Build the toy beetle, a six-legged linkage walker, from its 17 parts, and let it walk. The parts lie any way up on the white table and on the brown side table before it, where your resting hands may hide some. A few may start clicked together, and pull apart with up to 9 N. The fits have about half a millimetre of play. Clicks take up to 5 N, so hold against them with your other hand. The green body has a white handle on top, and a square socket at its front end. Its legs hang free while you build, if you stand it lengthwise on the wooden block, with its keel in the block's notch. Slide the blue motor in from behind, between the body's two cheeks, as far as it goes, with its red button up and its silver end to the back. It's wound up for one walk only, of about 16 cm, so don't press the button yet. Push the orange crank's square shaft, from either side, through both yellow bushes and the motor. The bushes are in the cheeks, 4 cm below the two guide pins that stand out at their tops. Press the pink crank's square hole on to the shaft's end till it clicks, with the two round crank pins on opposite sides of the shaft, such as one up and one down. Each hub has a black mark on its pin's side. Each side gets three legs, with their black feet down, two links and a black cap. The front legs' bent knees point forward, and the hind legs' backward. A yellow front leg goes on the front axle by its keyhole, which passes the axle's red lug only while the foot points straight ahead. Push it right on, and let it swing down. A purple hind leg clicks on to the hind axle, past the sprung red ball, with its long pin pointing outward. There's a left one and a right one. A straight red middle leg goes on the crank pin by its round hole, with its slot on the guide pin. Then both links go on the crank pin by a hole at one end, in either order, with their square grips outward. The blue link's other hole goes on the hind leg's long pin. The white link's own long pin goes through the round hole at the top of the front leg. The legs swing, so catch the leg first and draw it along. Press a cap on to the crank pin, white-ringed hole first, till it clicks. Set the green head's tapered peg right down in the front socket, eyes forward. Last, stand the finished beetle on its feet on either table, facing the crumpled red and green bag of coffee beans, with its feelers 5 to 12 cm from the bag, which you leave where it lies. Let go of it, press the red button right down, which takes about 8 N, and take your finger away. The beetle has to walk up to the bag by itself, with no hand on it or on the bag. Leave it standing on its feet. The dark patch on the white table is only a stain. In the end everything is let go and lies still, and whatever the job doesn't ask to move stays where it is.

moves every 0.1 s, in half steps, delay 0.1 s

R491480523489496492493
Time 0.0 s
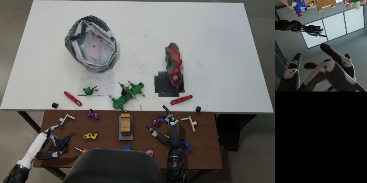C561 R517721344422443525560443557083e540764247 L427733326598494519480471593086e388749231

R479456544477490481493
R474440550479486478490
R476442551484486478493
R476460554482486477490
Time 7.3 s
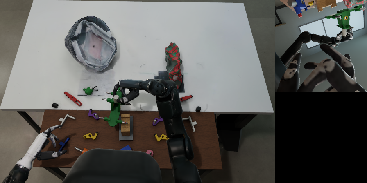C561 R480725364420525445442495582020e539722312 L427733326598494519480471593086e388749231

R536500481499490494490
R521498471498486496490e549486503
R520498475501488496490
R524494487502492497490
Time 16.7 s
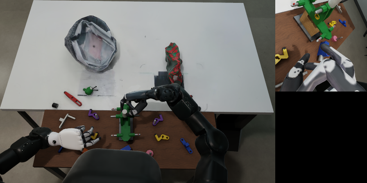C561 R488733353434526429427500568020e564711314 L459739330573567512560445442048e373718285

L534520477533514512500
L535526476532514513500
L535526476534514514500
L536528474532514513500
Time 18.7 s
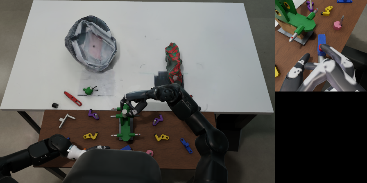C561 R488733353434526429427500568020e564711314 L474755316562570536551500414048e379721291

hold
L507512505
L513522507
L514522505
L512518504
L511516505
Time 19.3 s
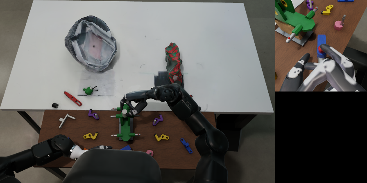C561 R488733353434526429427500568020e564711314 L477758318561570537551500414048e381723291

L509514504
L509512501
L507510500
L509510501
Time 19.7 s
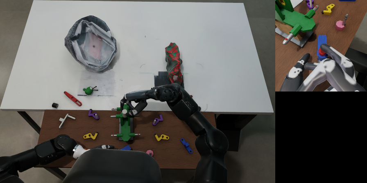C561 R488733353434526429427500568020e564711314 L478760319561570537552500414048e383725292

L509510501
L506506499500502500460
L501502498500502500460
L498500499500502500481
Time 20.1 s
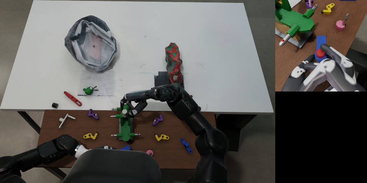C561 R488733353434526429427500568020e564711314 L480762319561570537552500414022e384726293

L498500499500502500481
L498500499500502500481
hold
hold
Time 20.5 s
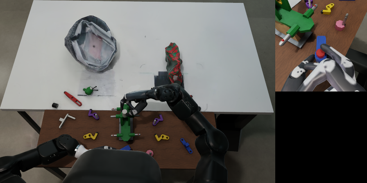C561 R488733353434526429427500568020e564711314 L480762319562570537551500414022e384726293

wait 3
R500500500
R500502500500500500523
R500502500500500500523
R500500500500500500514
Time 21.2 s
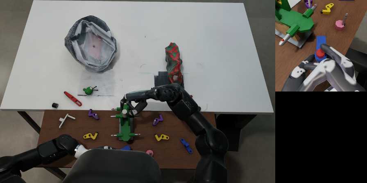C561 R488733353434526429427500568025e564711314 L479762319562570536551500414022e385726293

R498498499500500500505
hold
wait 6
R519492518 L500474500
R536486538 L502448501
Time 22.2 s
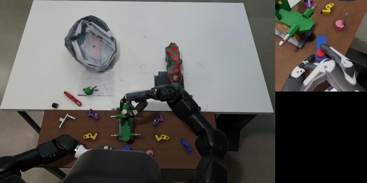C561 R488733354434526429427500568032e564710314 L480762319562570536550499414022e384726293

R541482546 L511424505503496500490
R536482543 L514418515506490499490
R529482535 L518418513504490498490
R515488520 L519420511504490498490
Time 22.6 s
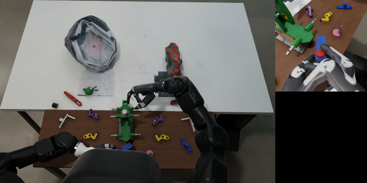C561 R496731362434527430427500569032e563706316 L482750319560571537553498415022e382721295

R501492506e498480506 L521420512504488498490
R495498497e502484504 L522418514504488498490
L516444509504494498490
R505496503 L517442510507492497490
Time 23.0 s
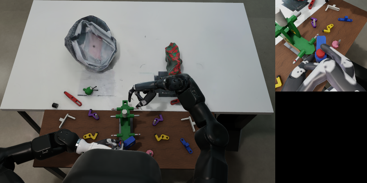C561 R497730363434526429427501568032e563703317 L486737321558570541560498420022e382715298

R503498502 L522436514504484498490e506458526
L528420513505484496490e508446533
L519442508506492499490
L520444507506488499490
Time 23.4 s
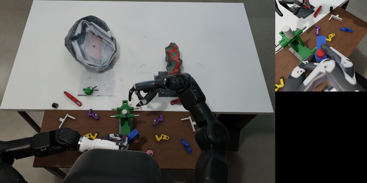C561 R497729363434526430427500568032e563702317 L490726323554570547567498426022e383709302

L522436514503478500490
L529422511504480498490e524446539
L533418509507474497490e535438547
Re503488502 L533418512507468497490
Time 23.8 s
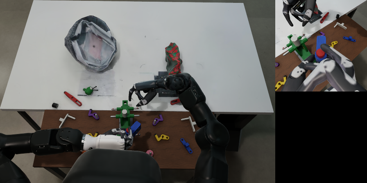C561 R497730363434526430427500568032e563702317 L493715327545571555579498438022e386702308

Re503486502 L529436504506468499490
R502496504 L524454500506468499490
R500496503 L515482496504468498490
L507504493502468497490e568512532
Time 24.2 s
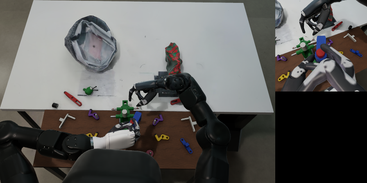C561 R497729363434526429427500568032e563701317 L497707331527570566593500462022e397697316

L497536490498468499490e562540520
L490560486497468500490
L493548485496480499490
L494556481494488501490
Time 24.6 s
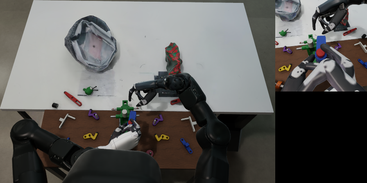C561 R497730363434526429427500568032e563701317 L495713331511569571599500485022e407705319

L484560491500482500490
L480580490494480501490
L488558489492488501490
L487552493493490503490
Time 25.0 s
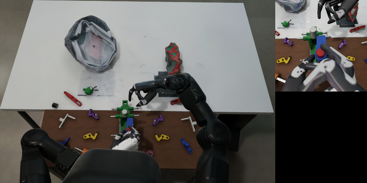C561 R497730363434526429427500568032e563701317 L493724329504570572600500495022e410718315

L487546498500490500490
L486554495499490502490
L489550492496492502490
L492538494497494500490
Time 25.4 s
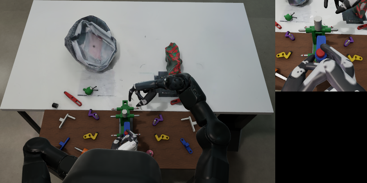C561 R497730363434526429427500568032e563701317 L491732329498570572600500502022e410726310

L495526497
L494520501
L495516504498496499490
L494514505e496520482
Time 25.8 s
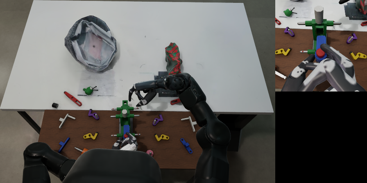C561 R497730363434526429427500568032e563701317 L490738328497570571600501503022e409731307

L494514505e494520481
L494514505500496500490
L494512505
Re502490501 L495510504
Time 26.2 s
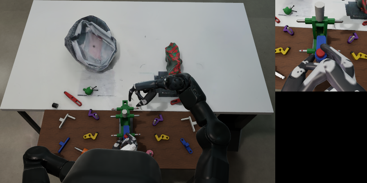C561 R497730363434526429427500568032e563700317 L490740329497570571600500504022e408733304

Re502490501 L493508503
R503496502 L494506501
L496506502
L496506502
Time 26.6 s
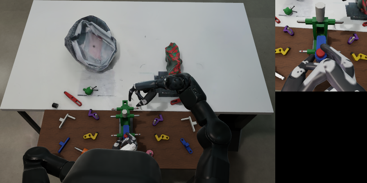C561 R497729363434526429427500568032e564700318 L490740329497570571600499505022e408734304

L496506502
L496506502
L496506502
L497506500
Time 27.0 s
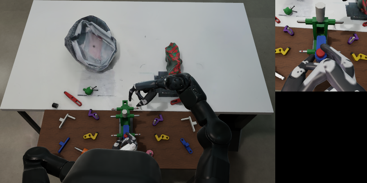C561 R497730363434526429427501568032e564699318 L490740329497570571600499505022e408734304

L495510504
L493514507500498503490
L493514507
L493514510
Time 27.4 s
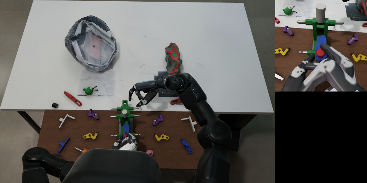C561 R497729363434526429427500568033e564699318 L490740330497570572600498505022e407734304

L493514513
L493514510498498506490
L493512507498498506490
L492512504498498506490
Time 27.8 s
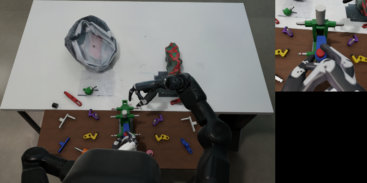C561 R497729363434526429427500568033e564699318 L490740331498570572600498505022e407733304

L492512504498498506490
L492512504498498506490
L492512504498498506490
L493512503498498506490
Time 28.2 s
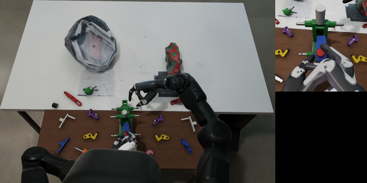C561 R497729363434526429427500568033e564699318 L490740331498570572600498505022e407733304

L493512503
L492516504501496506490
L494518505504496505490
L493518503502496504490
L496516499
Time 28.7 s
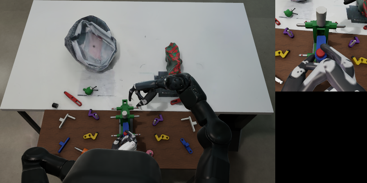C561 R497729363434526429427500568033e564699318 L490740332497568573600499506022e407734303

L494514501
L496512502
L496512502
L497512500
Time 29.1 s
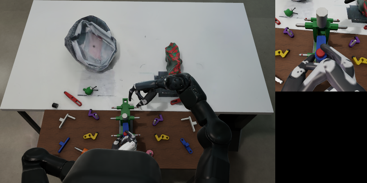C561 R497729363434526429427500568033e564699318 L490741332496568573600499506022e407734303

L496512499
L494512501
L495514497505500503490
L496514495509500504490
L496516492512500504490
L495516489512500504490
L497516488510502503490
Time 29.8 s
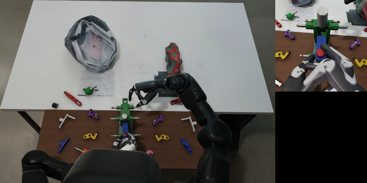C561 R497729363434526429427500568033e564699318 L489742331495562578600499507022e406736301

L499510487512502501490
L500508493506502502490e494514481
L501506498e497510488
L500504503
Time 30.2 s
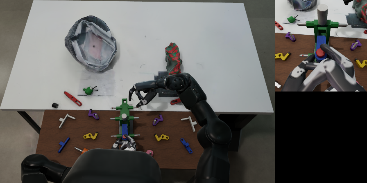C561 R497729363434526429427500568033e564699318 L489743330495557582600500506022e405738298

L501502506
L500502510
L499502512
L499502509
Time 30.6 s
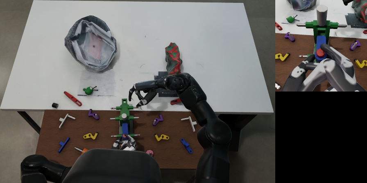C561 R497729363434526429427500568033e564699318 L489743331496557582600499506022e405738298

L498502506
L498502506
L498502506
L498504506
L498504503
L498504503
L498504503
L498502513502500504490
L498500523503500507490
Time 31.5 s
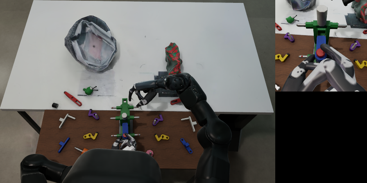C561 R497729363434526429427500568033e564699318 L489743332496557582600499505022e405738298

L496500529503498507490
L495498531
L495500528
L493500527
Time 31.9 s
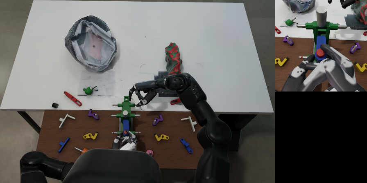C561 R497729363434526429427500568033e564699318 L490742335496556582600501504022e405736300

L493500524
L493500524
L493500524
L491500523
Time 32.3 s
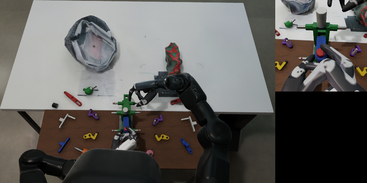C561 R497729363434526429427500568033e564699318 L490742338496556583600501504022e404734302

L493502517
L492502511
L494502508
L494502508
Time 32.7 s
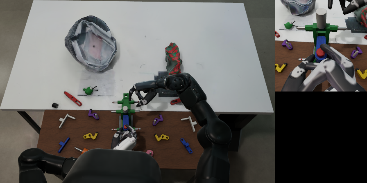C561 R497729363434526429427500568033e564699318 L489742340496556583600501504022e404733302

L493502507
L494502505
L494502505
L494502505
L494504505
L493502510498498503490
L495500514
L496500517497498505490
L496500517495500504490
L495500511
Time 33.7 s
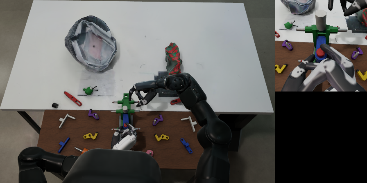C561 R497729363434526429427500568033e564699318 L489741342495558581600502505022e404732303

L495502507
L495504504
L495504504
L495502504
L495502504
L495504504
L495504504
L495504507502498504490
L496504509504500505490
L496506512504500505490
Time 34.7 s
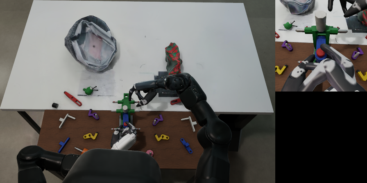C561 R497729363434526429427500568033e564699318 L489741343495559581600502504022e404731304

L495506514504500505490
L496504509
L495504507
L495504504
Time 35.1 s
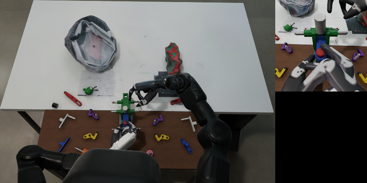C561 R497729363434526429427500568033e564699318 L489741344495557582600503503022e403730304

L495506504
L495506504
L495506504
L495504504
L495504504
L495506507
L497506510503496502490
L498506513503494502490
L499508512502494504490
L497508508
L497508505
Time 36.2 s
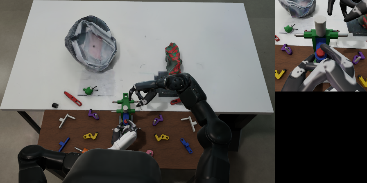C561 R497729363434526429427500568033e564699318 L490741346494556583600503505022e404731305

L497508505
L497508505
L497508505
L495508504
L495508504
L495508504
L495508507
L495506511
L495506514498500503490
L494506515
L492506511
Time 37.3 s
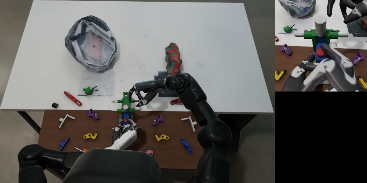C561 R497729363434526429427500568033e564699318 L490741347494556582600503505022e405730305

L491506509
L493506507
L493506507
L493506507
L493506507
L493506507
L493506507
L491506509
L491506513500500503490
L491506516
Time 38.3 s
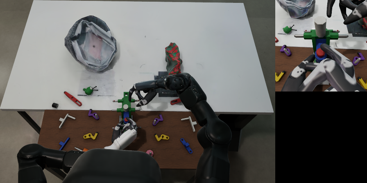C561 R497729363434526429427500568033e564699318 L490741348495557582600502504022e404729305

L491506516
L491506513
L491506509
L493506507
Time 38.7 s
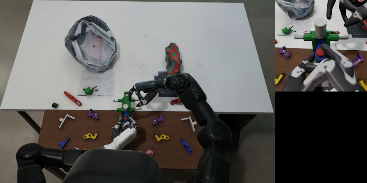C561 R497729363434526429427500568033e564699318 L490741349496556582600502503022e403729306

L491506506
L491506506
L493506507
L491508506
L491506506
L491508509
L493508510501498506490
L493508510501498506490
L493508507
L493508507
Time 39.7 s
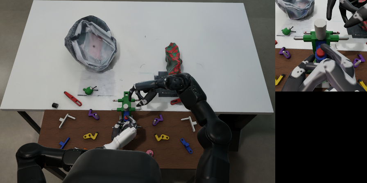C561 R497729363434526429427500568033e564699318 L490741349496556583600502503022e403728306

L494508505
L492510504
L492508504
L494508505
L494508505
L495508504500500503490
L496506502
L495506504499500502521
L496506502499500502521
L496506502500498503512
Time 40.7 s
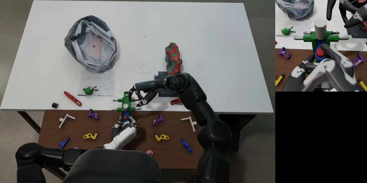C561 R497729363434526429427500568033e564699318 L489742350495557582600503503027e403728306

L502492497
L505490496
L503492500
L503494500
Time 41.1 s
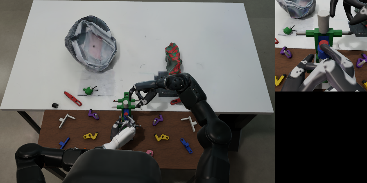C561 R497729363434526429427500568033e564699318 L488743350494557582600504504033e403728305

L501494498
L501496498
hold
hold
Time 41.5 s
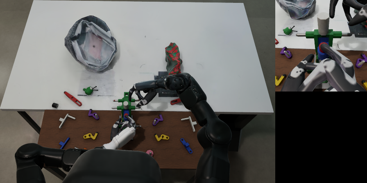C561 R497729363434526429427500568034e564699318 L488742350494556582600504504033e403728305

hold
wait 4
R480498510502502501506 L501486481
R459496520504504501506 L502472460
R463496513 L497448466493498493500
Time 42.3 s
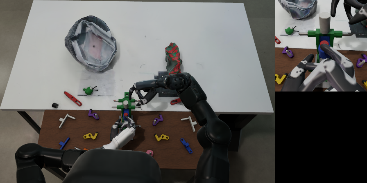C561 R496729365433527431429500570035e563699318 L488740348493556583600505506033e403728306

R476496500 L489436485487494488500
R490500500 L477424511487488483500
L468426524484484481500
L475446521490488486500
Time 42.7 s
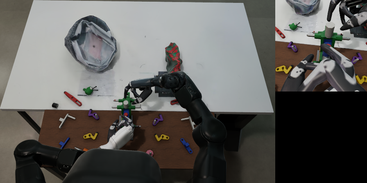C561 R492729365433527431428499569035e560699319 L485731346493566575599498511033e403725308

L470452521492488484500
L459462523480484480500
L446462528480480476500
L441464527483480476500
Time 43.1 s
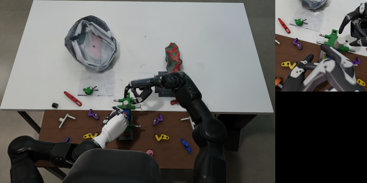C561 R492729366433527431428499570035e560699319 L478723350494576565597489522033e399719309

L436484521480480476500
L433492518481480474500e454504465
L427508512483482473500e450520449
L425522508483482473500
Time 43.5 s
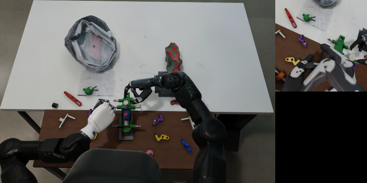C561 R492729366433527431428499570035e560699319 L466719354500584554590476536033e392717306

L445524505487486483500
L450528501490488486500
L447534499490488480500e470540439
L442542498488488482500e473548431
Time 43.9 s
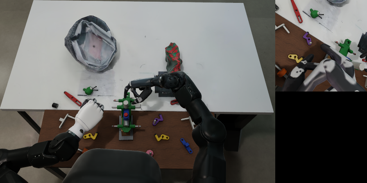C561 R492729366433527431428499570035e560699319 L456722355508587548583467546033e384720297

L451546497490490486500
L464542496493492490500
L471534496493494493500
L477526498495494494500e500534463
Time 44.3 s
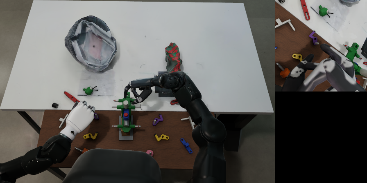C561 R492729366433527431428499570035e560699319 L448729354513589545577463552033e380727286

L481520499497496493500e506538465
L487520498497498493500
L488518496496498495500
L488514499498496496500
